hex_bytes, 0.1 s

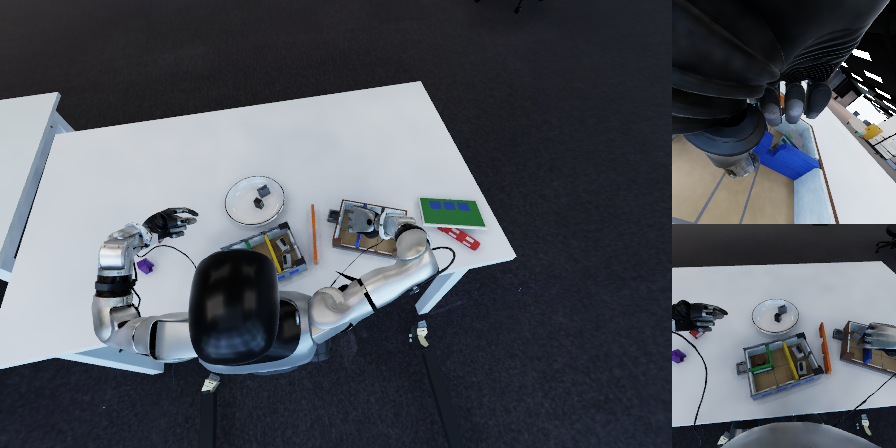R 70 796 453, 11 88 47, 98 -3 -18, 27, tips -12 -77 134, -12 -117 132, 0 -81 80, 14 -82 76, 29 -85 72. L -361 683 413, 96 16 24, -29 59 75, 33, tips -7 70 135, -10 116 132, 0 80 80, 14 84 74, 31 84 74. Camera 831, 0 87 50, 100 0 0

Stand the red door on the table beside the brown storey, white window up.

800800800800800800A8580080080080080080080080080080080080080080080083F85C77E73884A82C903800800800800800800800800800800800800800800800
